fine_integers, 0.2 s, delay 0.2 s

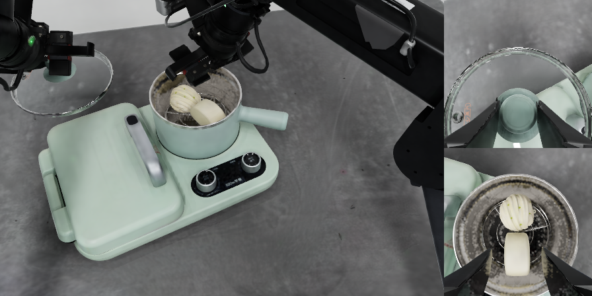R 429 -23 198, 35 23 -91, 55 -84 0, 44. L 461 195 225, 61 -14 -78, -23 -97 0, 30. Camera -41 33 620, 60 -11 -79, -18 -98 0
42855,-2275,19791,-28307,-8420,-6144,4424,46088,19548,22472,28719,-3264,10143,3036

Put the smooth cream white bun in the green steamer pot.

41502,-4891,19818,-28590,-7877,-6088,4390,45821,16809,22437,28490,-3972,10080,0
